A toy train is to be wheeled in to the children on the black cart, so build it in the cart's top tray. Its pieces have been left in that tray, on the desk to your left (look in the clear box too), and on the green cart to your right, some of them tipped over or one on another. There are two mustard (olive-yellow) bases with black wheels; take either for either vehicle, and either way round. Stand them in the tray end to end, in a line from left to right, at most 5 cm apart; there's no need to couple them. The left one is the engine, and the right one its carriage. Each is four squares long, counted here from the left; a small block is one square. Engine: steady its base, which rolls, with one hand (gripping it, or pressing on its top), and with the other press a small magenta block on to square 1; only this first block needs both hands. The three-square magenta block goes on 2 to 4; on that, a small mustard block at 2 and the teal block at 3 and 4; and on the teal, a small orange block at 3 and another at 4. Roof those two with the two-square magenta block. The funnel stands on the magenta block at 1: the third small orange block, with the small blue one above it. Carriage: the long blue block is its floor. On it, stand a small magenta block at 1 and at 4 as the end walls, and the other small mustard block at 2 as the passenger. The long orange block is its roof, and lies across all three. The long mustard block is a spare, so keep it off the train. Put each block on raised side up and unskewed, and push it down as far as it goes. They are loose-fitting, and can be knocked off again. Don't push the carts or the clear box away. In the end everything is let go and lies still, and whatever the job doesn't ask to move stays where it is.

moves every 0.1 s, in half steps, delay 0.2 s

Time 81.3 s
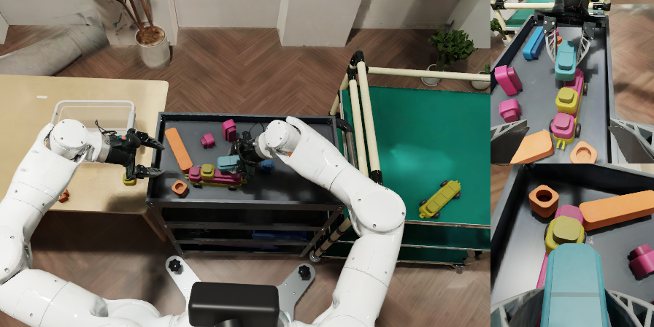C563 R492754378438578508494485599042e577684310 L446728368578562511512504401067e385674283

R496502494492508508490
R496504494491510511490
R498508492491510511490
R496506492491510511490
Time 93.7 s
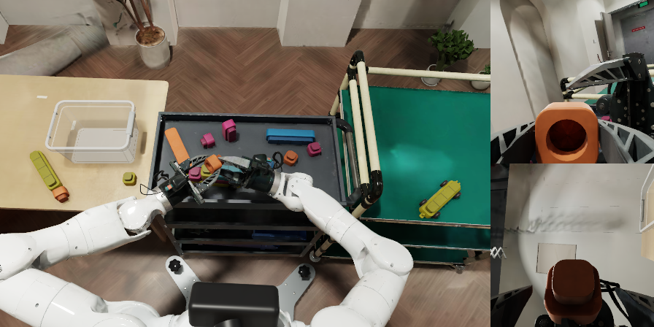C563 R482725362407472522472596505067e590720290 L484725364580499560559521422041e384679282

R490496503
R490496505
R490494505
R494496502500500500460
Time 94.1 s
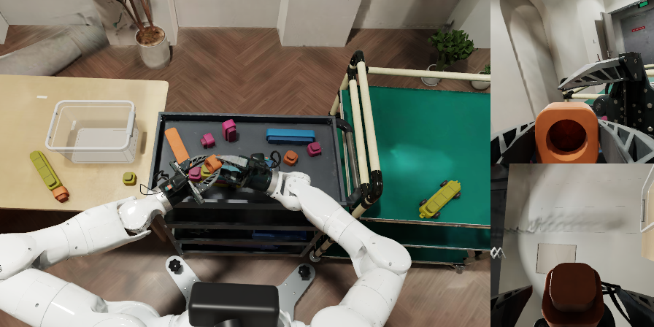C563 R481724363407472522472596505067e589720291 L484725364580499560559521422041e384679282

R496498500500500500460e496508496
R498498500500500500460
R498500498500500500460
R498500498500500500460
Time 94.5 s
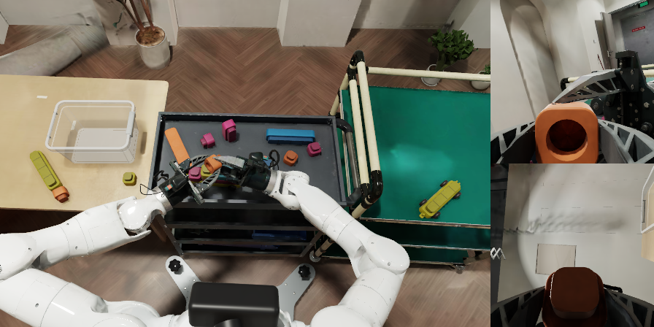C563 R480724363407472522473596505042e588720291 L484725364580499560559521422041e384679282

R498498498500500500460
hold
hold
hold
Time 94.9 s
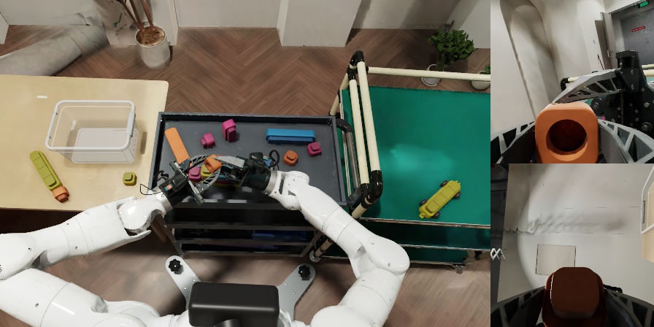C563 R480724363407472523473596505042e588721291 L484725364580499560559521422041e384679282

hold
L500500500498500500521
L500500500498500500521
L500498498500500500517
R502502504 L498500500
R502502504
hold
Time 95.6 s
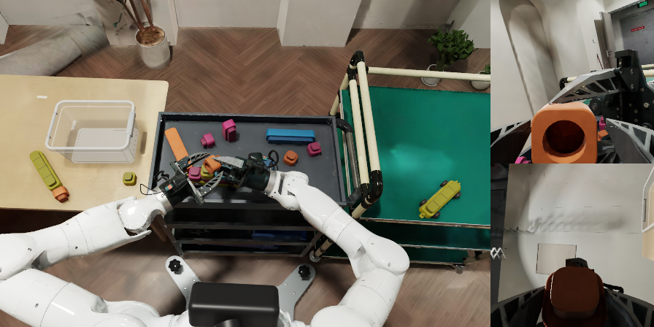C563 R479724363407472522473596505042e588721291 L484725364580500560559521422060e384679281

hold
R518506497502500500490 L475500483
R534512494504498500490 L450500467
R530512498 L455498474
R516510501513498489490 L456496494492506508507
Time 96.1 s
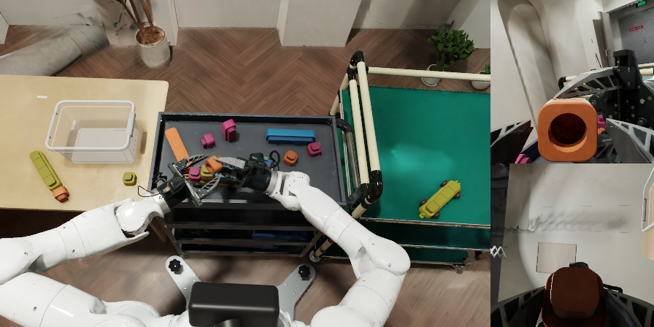C563 R481724362406472521472596506042e589721290 L481725361580501559558521421060e382680278

R510512499525494483490 L454500500485518521507
R511510509529494480490 L439488519487514523500
R505514510529492480490 L441488523487514523500
R503514510531492480490 L445490525487516523500
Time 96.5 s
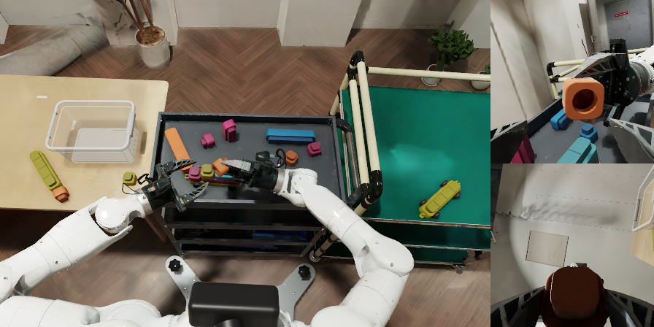C563 R485727362404478515480597517042e590719291 L472728358585515551549519415067e378683266

R503516512531494480490 L445494525487518523500
R503516512529494480490 L449498525485520525500
R501516512529492480490 L449500525483518527500
R501516514531492480490 L451498525485520527500e519470551
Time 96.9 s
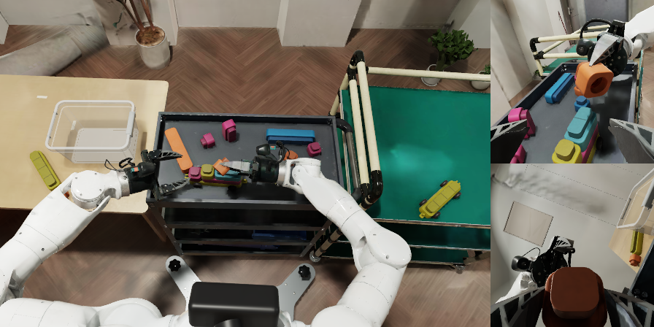C563 R485731363401490506493592538042e587715295 L460728362586534537534515407067e378681267

R499518514531492480490 L451498525485520525500e523472559
R499518514531492480490 L451514523481518527500
R499518512531492480490 L451512523481520527500
R499518514529492480490 L477502515491514517500
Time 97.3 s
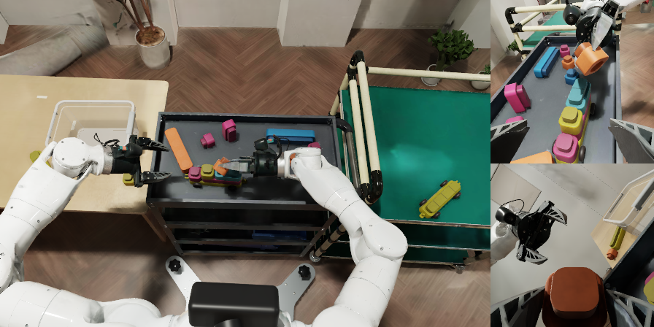C563 R485735366400504498502582558042e584711300 L449728366582553520518509402067e382674276

R499520514529492480490 L500502508498504506500
R499518514531492480490e489490511 L504502500
R499518512531492480490e490492509
R497514512531492482490
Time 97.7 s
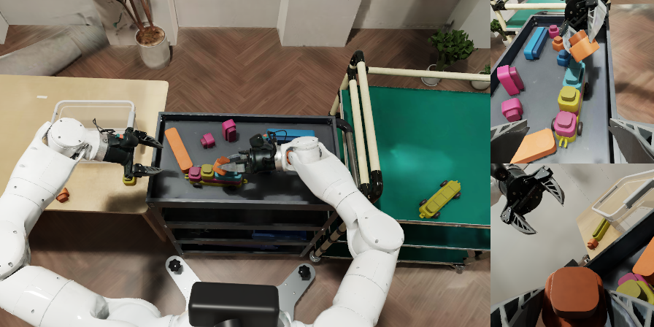C563 R485739368402520495510566575042e582707303 L444728369578562511511504401067e386670284

R499516512531492482490
R499518512529492480490
R497520512529492480490
R495516510531492482490
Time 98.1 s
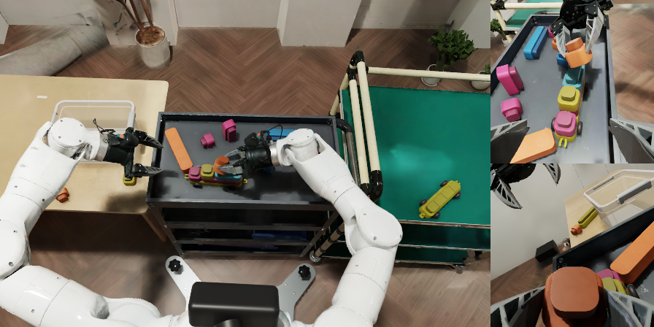C563 R485744371406535496513545588042e580705305 L444728369578562511511504401067e387670284

R496518508529492482490
R498508504517494489490
R500506504515494489490
R500510506519494487490
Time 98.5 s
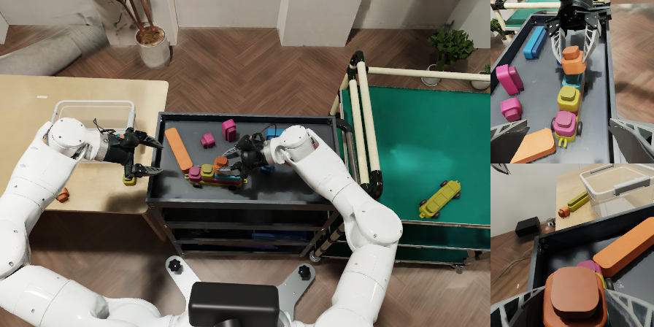C563 R484747373412547499512525596042e579702306 L444729369578562511511504401067e387670284

R496510504519494489490
R498506502512496493490
R500506502512496491490
R500508504517496489490e504502498
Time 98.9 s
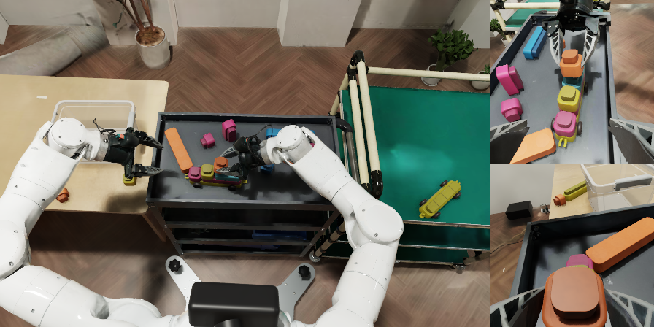C563 R484750374415553502510513599042e579700307 L444728369578562511511504401067e387670284

R498508502519494489490e504502498
R498506500512498493490
hold
hold
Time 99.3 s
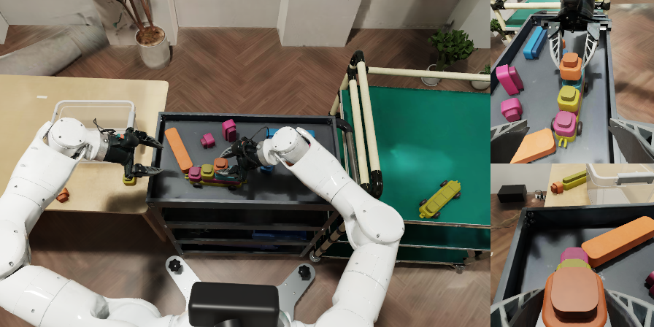C563 R484751374419559506508501600042e580700307 L444728369578562511511504401067e387670284

hold
hold
hold
hold
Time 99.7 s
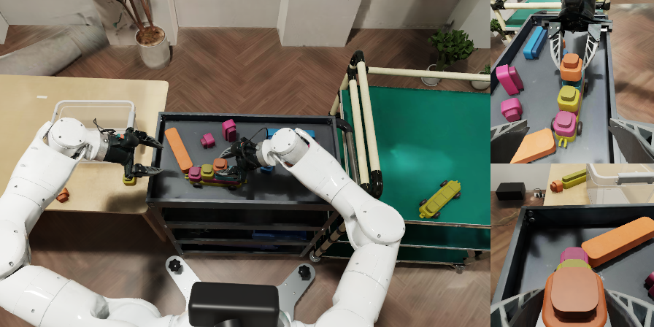C563 R484752374420559506508500600042e580700307 L444728369578562511511504401067e387670284

hold
R502504502
R502510502498502500490
R502516500
R498520498
R498516498
R498510498
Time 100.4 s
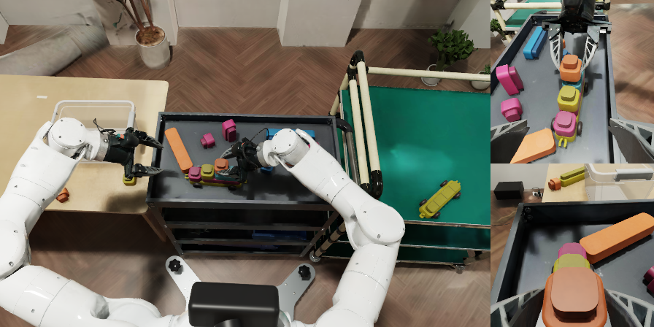C563 R484753375420560507509500600042e580700306 L444728369578562511511504401067e387670284

R498510498
R498514498
R498516498
R498514500
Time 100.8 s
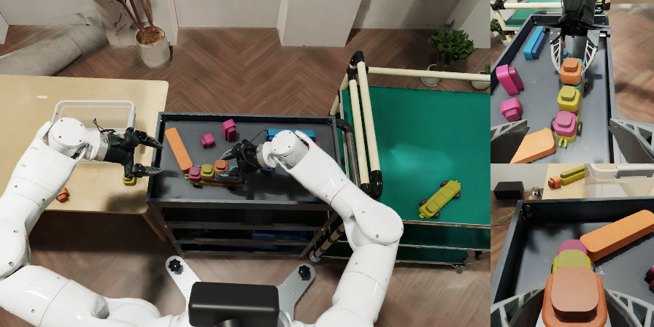C563 R484755375420560507509500600042e580701306 L444728369578562511511504401067e387670284

R498508500
R498504498
R498504498
R500504498
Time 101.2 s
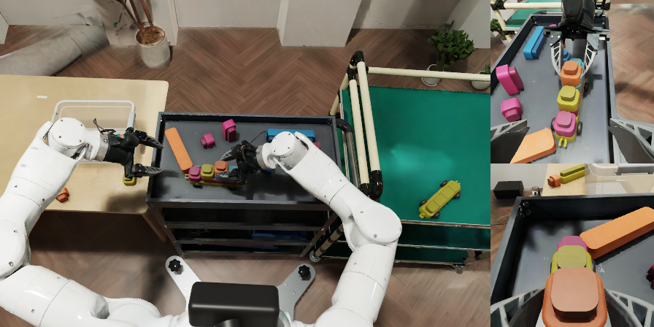C563 R484757375420559507509500600042e579702306 L444728369578562511511504401067e387670284

R500504498
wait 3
R500502498500498500516
R500502498500498500516
R500502498500500500514
R500494502
R500494502
R500494504
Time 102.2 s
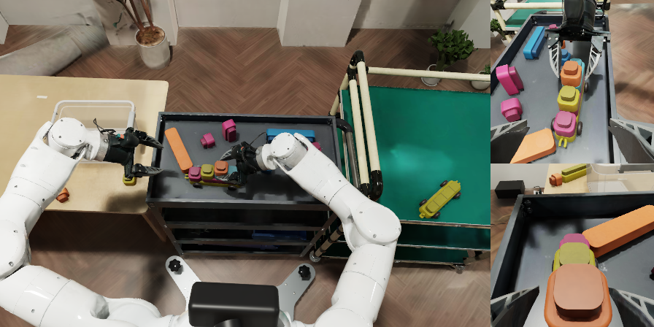C563 R484758374420560506508501600057e579702306 L444728369578562511511504401067e387670284

R500496504
R520466501
R540434498
R559444509500508496506
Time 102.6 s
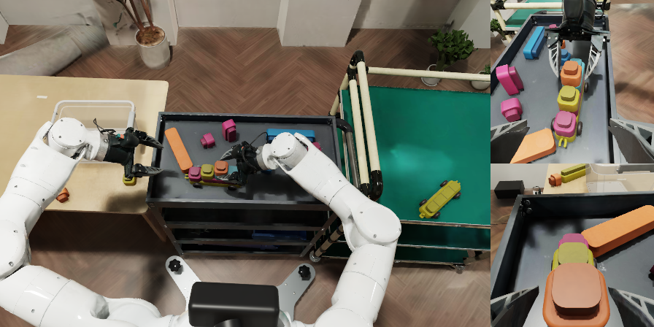C563 R485757374420560506508501600057e580701306 L444728369578562511511504401067e387670284

R563472513498512492506
R563486513498514492500
R563494515500514492500e527500479
R565504519500512492500e523506481
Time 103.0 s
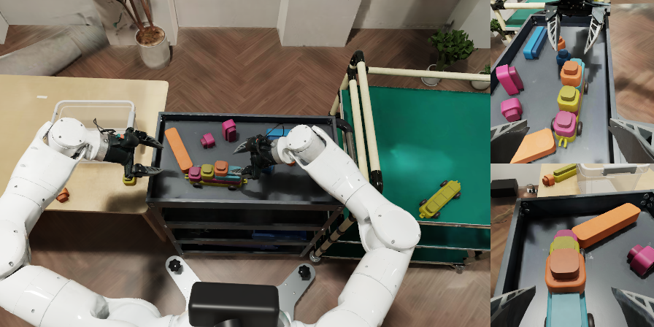C563 R497748376423562510515502599062e587697303 L444728369578562511511504401067e387670284

R565510517498512494500
R569514520498514494500
R569516520498514492500
R569518520498514492500
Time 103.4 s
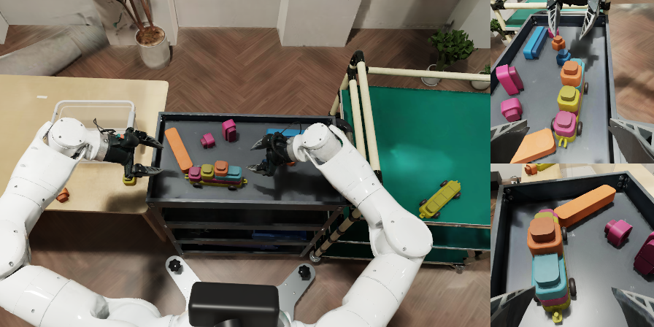C563 R511748380427566517524501597062e592696299 L444728369578562511511504401067e387670284

R569518520498512492500
R571520520498512492500
R569518522498514492500
R569520522498514492500
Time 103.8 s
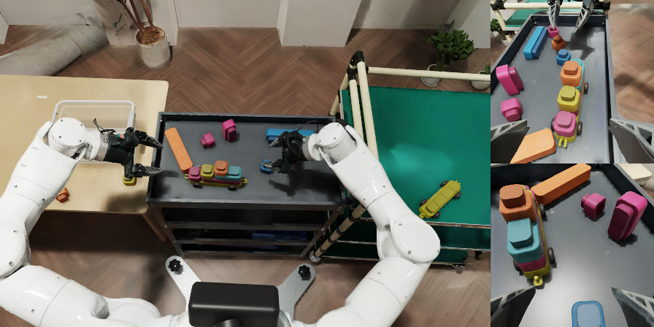C563 R525752384432570522533502594062e595696296 L444728369578562511511504401067e387670284

R567520520500514492500e504512492
R563520519500512492500e504514494
R539514512498508496500
R529516510498508496500
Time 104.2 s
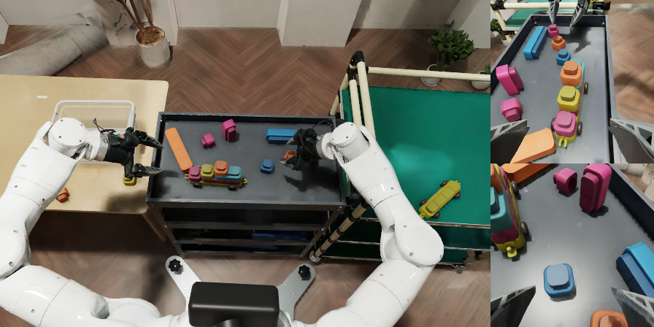C563 R538755388439574528542500591062e596696295 L444728369578562511511504401067e387670284

R527520511498508496500
R527524511498508494500
R522522507498506494500
R516518505498506496500
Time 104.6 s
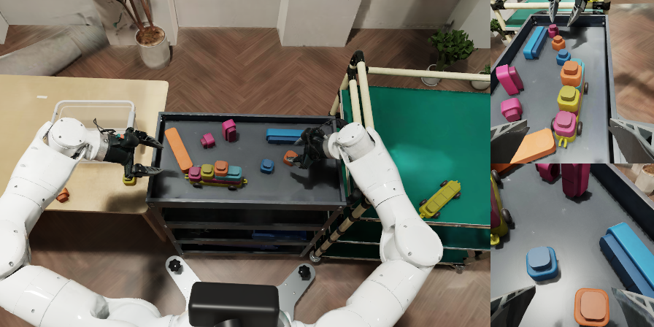C563 R545758391442576531547500588062e596697295 L444728369578562511511504401067e387670284

R514516505
R510514501500502498500
R510512501500502498500
R512512501498504498500
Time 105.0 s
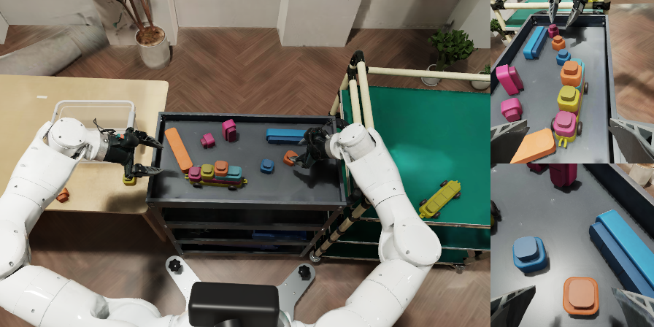C563 R548760393445577532550500586062e596697295 L444728369578562511511504401067e387670284

R512512503
R508512502500502496500
R504510500
R502508498
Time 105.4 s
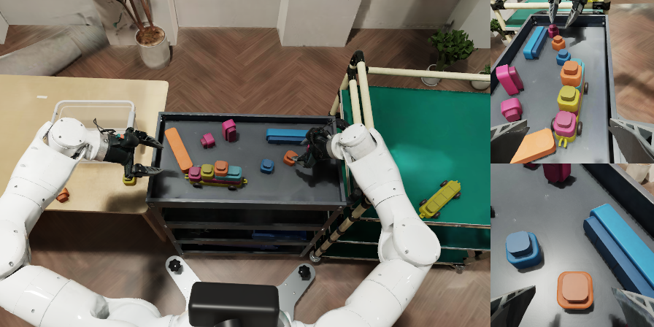C563 R550761393447578534552499585062e596698295 L444728369578562511511504401067e387670284

R502506498
R502506498
R502506498
R502504498
hold
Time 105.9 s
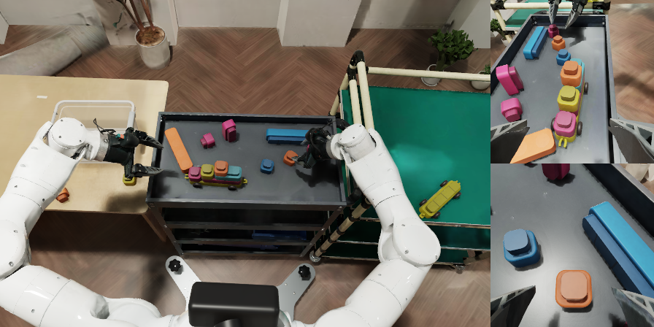C563 R550762393447578534552499585062e596698295 L444728369578562511511504401067e387670284

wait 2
R492528506
R485556513
R482560509
R489554511498500502500
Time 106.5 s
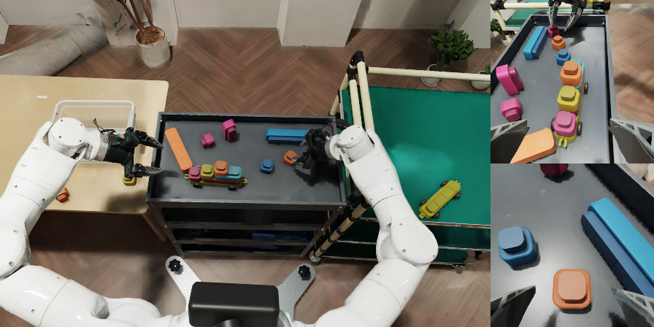C563 R549766394448578534552498585062e594699296 L444728369578562511511504401067e387670284

R487554513
R488542507
R496526504
R498510504502500500460
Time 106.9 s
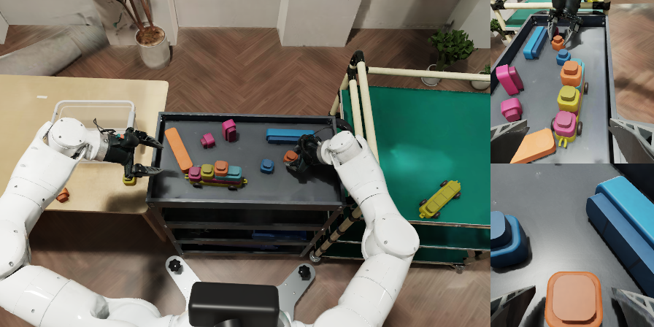C563 R546777396447578533552500585062e588704300 L444728369578562511511504401067e387670284

R498504500500500500460
R498498500500500500460
R500498500500500500460
R498498500500500500460
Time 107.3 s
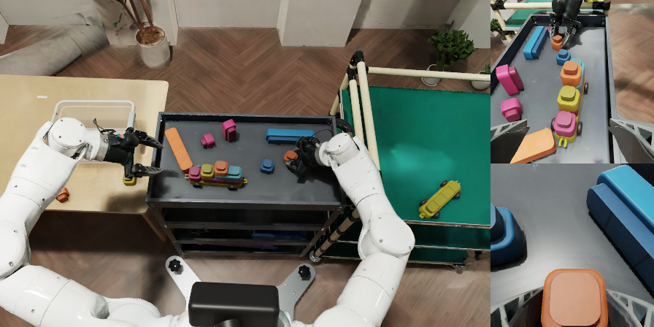C563 R546780397447578533552499585042e587705300 L444728369578562511511504401067e387670284

R500498502500500500460
R494462498500496500490
R488426497500494500490
R459410486502486502490
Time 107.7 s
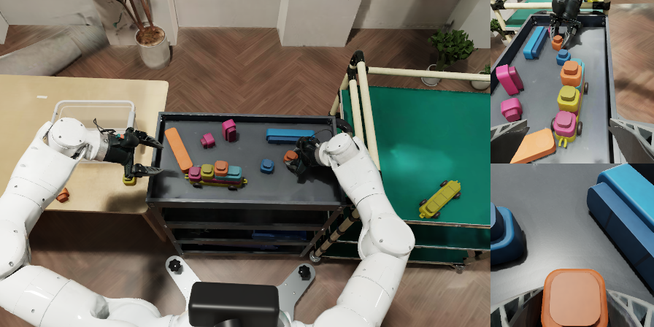C563 R546779396447578532552500585042e587705300 L444728369578562511511504401067e387670284

R432414472502476502490e514482495
R428434468502478500490e506492498
R437450475502484502490
R442462473500486502490
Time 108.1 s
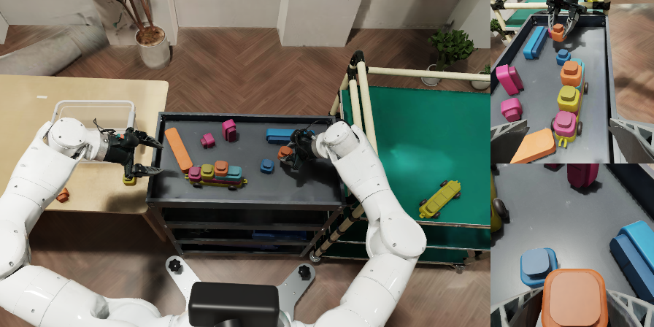C563 R537763392444578526542500591042e590700300 L444728369578562511511504401067e387670284

R461470484502492502490
R457474482502490500490
R449470477500488500490
R434466473500484500490
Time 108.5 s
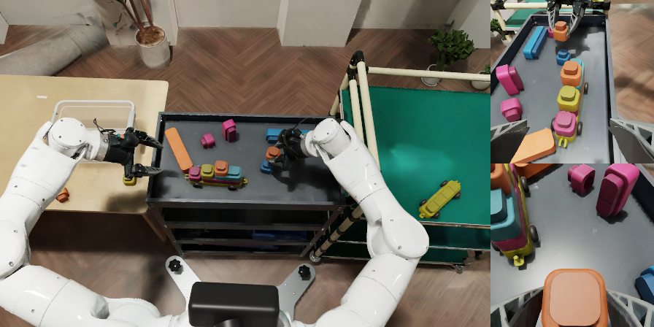C563 R527757387441578522534499594042e590698300 L444728369578562511511504401067e387670284

R457478482500490500490
R457482480500490500490
R447480475500488500490
R434476471502486500490
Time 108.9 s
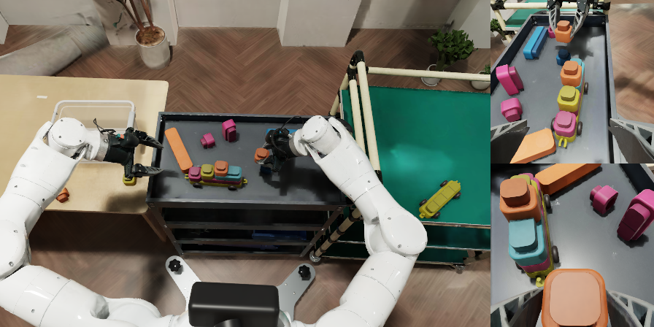C563 R517752383440578517526499596042e589697301 L444728369578562511511504401067e387670284

R457482480500490500490e486508509
R463492484500490500490e484510509
R463500486500490502490
R465504486500490500490
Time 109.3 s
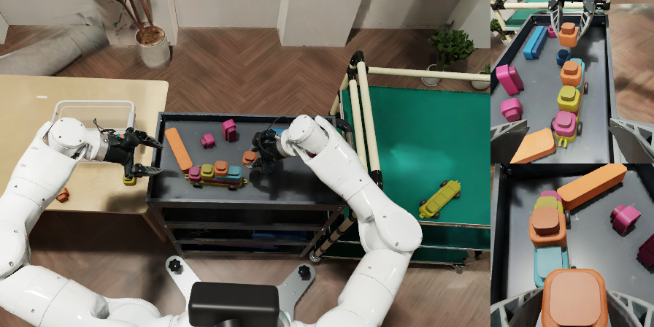C563 R507748378439578512518499598042e586697303 L444728369578562511511504401067e387670284

R475506487500494500490
R479502491500494500490
R481502491
R486502493500496500490
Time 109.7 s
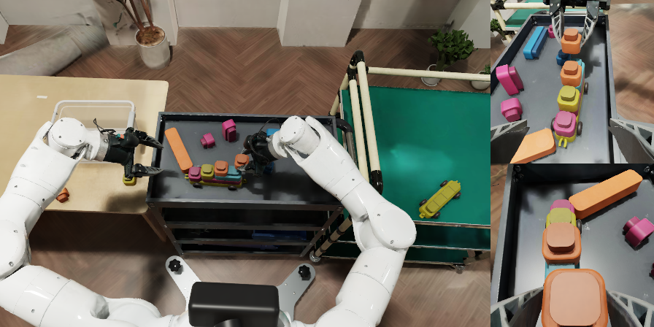C563 R501749376438578509513499599042e584698305 L444728369578562511511504401067e387670284

R488500495
R488502495500496500490
R488502495
R488502495500496500490
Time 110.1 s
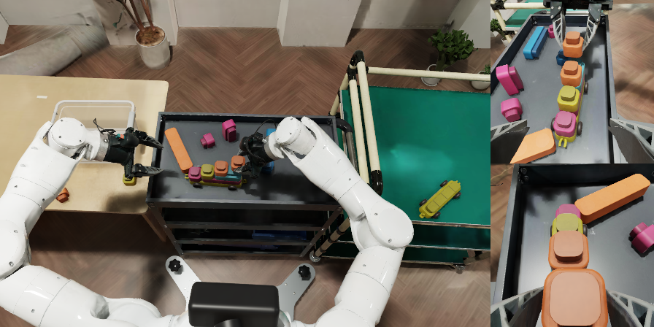C563 R498749375438578507510499599042e583698305 L444728369578562511511504401067e387670284

R492500496
hold
hold
hold
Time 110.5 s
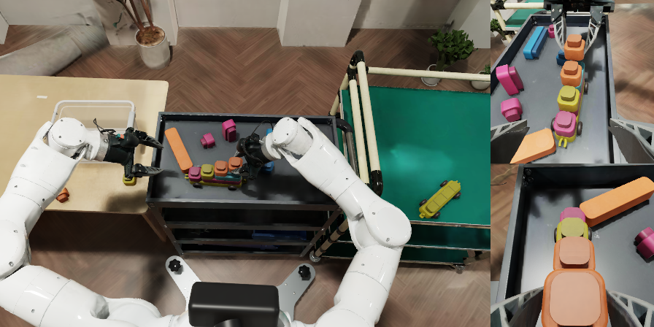C563 R496749374438578506508499600042e582698306 L444728369578562511511504401067e387670284

hold
R498504500500500498490
R498510498
R500520498
R500528500
R500528498
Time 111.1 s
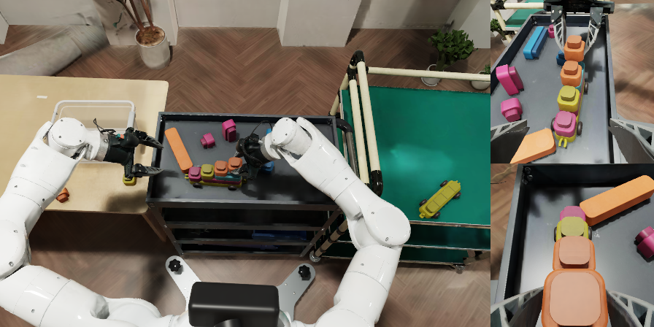C563 R496750374438579506508498600042e581698306 L444728369578562511511504401067e387670284

R500522498
R500520500
R500514500
R500510500
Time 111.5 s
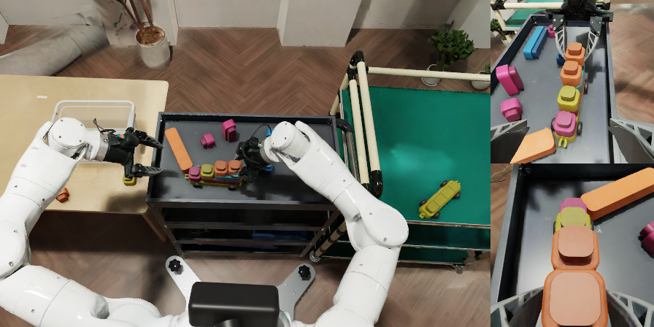C563 R496755374439579506508499600042e581700306 L444728369578562511511504401067e387670284

R500512500
R500516498
R498516498
R498512500
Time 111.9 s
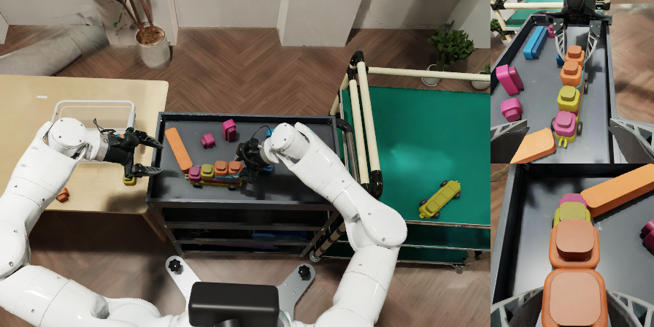C563 R496757374439579506508499600042e581701306 L444728369578562511511504401067e387670284

R500508500
R502504500
hold
hold
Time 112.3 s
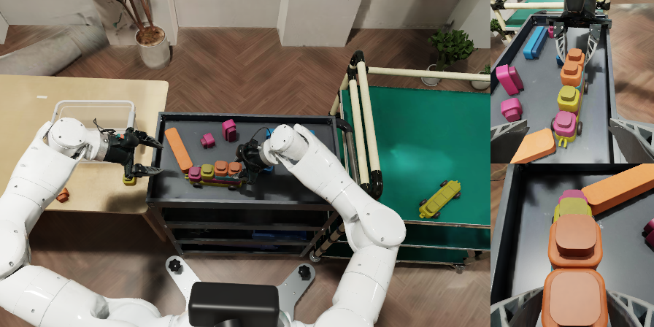C563 R496758374439579506508499600042e580701306 L444728369578562511511504401067e387670284

hold
R500502500500500498516 L472512496505506512500
R500502498500500498516 L445526491511512523500
R500502498500500498514 L456518496509508518500
R508470500 L458514496509506516500
R518442499 L448522495511510521500
R516438501 L454518494509508518500
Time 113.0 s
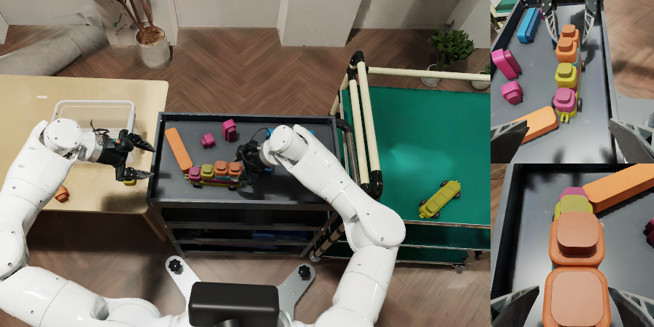C563 R496758373439579506508499600057e581701306 L436733367570571510503511401067e386670283

R530448496502502506511 L456516494507508518500
R548454491502504508511 L450518495509510520500
R554456493502506508506 L452518495509510520500
R551462487502504508500 L452520495509508520500
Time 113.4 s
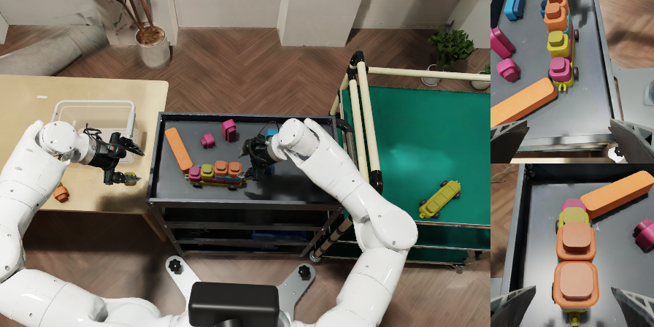C563 R503748373438578507509499600064e586697303 L426737366560580510494517402067e385669282

R559470487502504506500 L452520495511510519500
R561476485502504506500e540508460 L452518495511510517500
R561478485502504508500e538510458 L452518495509508518500
R563482487502504508500 L452520495509508520500
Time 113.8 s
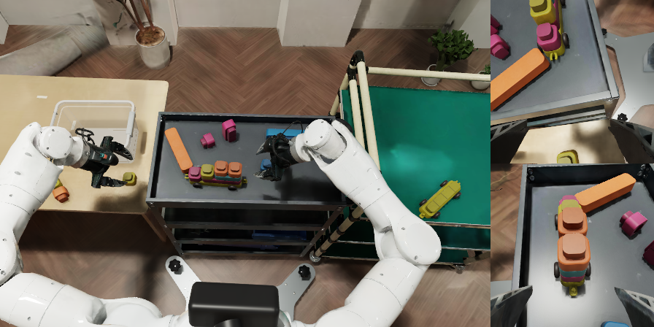C563 R515741371435575511513497599067e596696295 L416742365548587512483522404067e384669279

R563482485500504506500 L454520494511510519500
R563482485500504506500 L454520494511510517500e487520479
R565482486502504508500 L452520495509508518500e487524479
R563482487502504508500 L453524490507508518500
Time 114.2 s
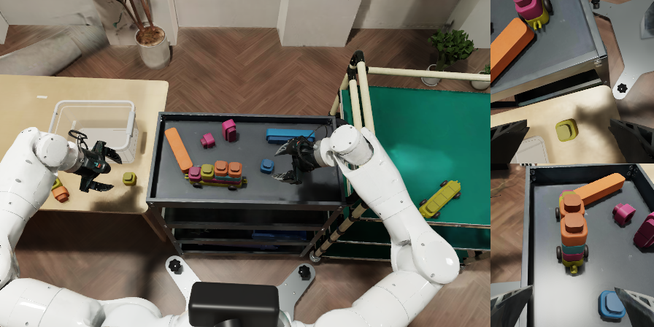C563 R529738368432572514517497599067e603696287 L406746364535592515472526408067e383671276

R563482485500504506500 L453526488509510520500
R565482486500504506500 L454522492511510519500
R567484488502504506500 L454522494509508518500
R567484488502506506500 L454522494509508518500
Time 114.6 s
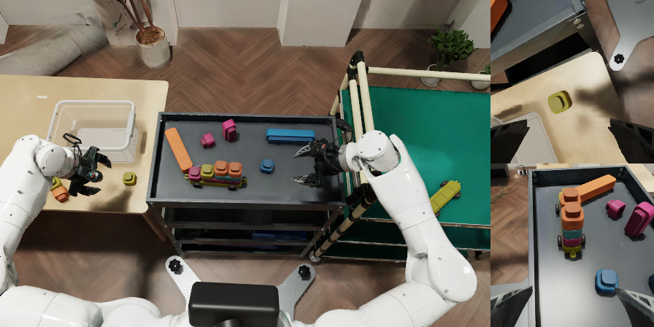C563 R543735365429568516519497598067e609695278 L395750363522596519461527412067e380675272

R567484486502506506500 L454522492509510518500
R565484486502504506500 L456522492511510517500
R565484488500504508500 L456522492511510517500
R567482488500506508500 L456522492509510518500
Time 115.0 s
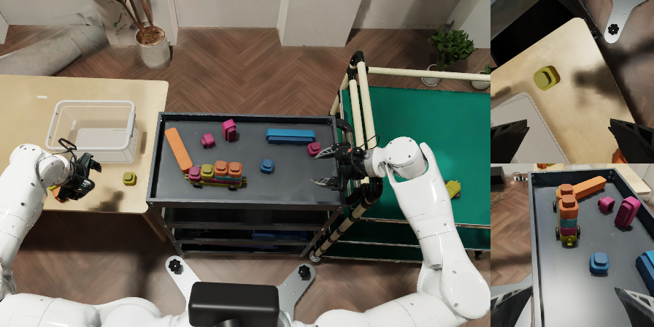C563 R557732362426565520523496597067e612693271 L385755362509596525451526417067e379678267

R569484488502506506500 L456522492509508518500
R540490494 L450528493511510521500
R510496499 L439534491513512525500
R496496500 L461524490507508516500
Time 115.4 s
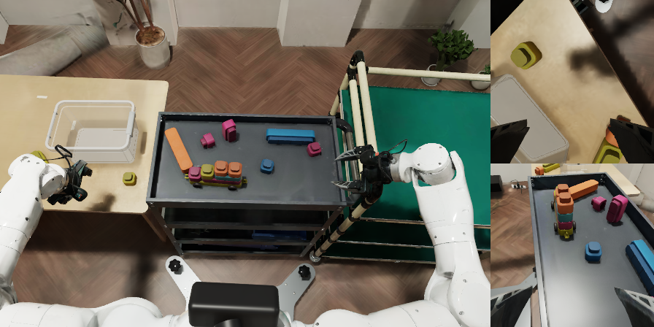C563 R570729359424561523526496597067e614692266 L375759361496595532440523423067e377683262

R496496500 L463526490507508516500
R496496500 L448530495513514525500
R496496500 L465528488507508514500
L467530488507506514500
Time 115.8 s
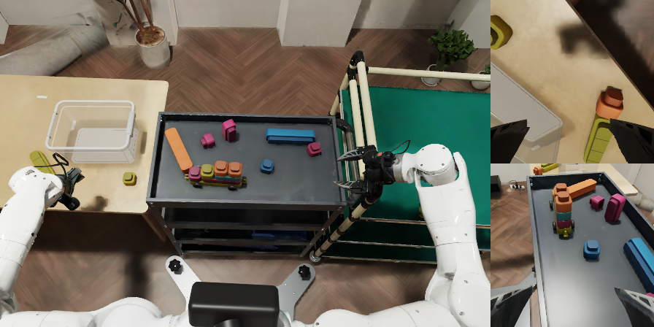C563 R571729359424561523526496596067e614691266 L364763361483590541430518431067e377688257

L452530499511512523500
L467532490505506514500e499500490
L472526492505506514500e500494494
L472532496505510520500
